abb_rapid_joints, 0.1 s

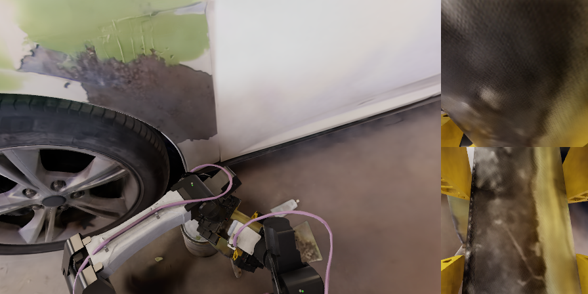R joints 13 34 46 -57 -10 -49, 183 -158 215, 64 33 -70, 75 -49 45, 94. L joints -52 101 98 -67 8 -108, 227 -98 208, 9 -35 -93, 80 -53 27, 88. Camera -43 -56 872, 65 -4 -76, -2 -100 3
T_ROB_R: MoveAbsJ [13.2,33.8,46.0,-57.4,-10.0,-49.1], vmax, fine, tool0;
T_ROB_R: g_MoveTo 94.3;
T_ROB_L: MoveAbsJ [-51.8,100.8,97.8,-67.4,8.4,-107.7], vmax, fine, tool0;
T_ROB_L: g_MoveTo 87.8;

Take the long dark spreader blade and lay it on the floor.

T_ROB_R: MoveAbsJ [14.0,33.4,44.8,-57.7,-9.1,-48.3], vmax, fine, tool0;
T_ROB_R: g_MoveTo 94.4;
T_ROB_L: MoveAbsJ [-51.7,100.3,97.0,-66.1,8.1,-108.5], vmax, fine, tool0;
T_ROB_L: g_MoveTo 74.9;
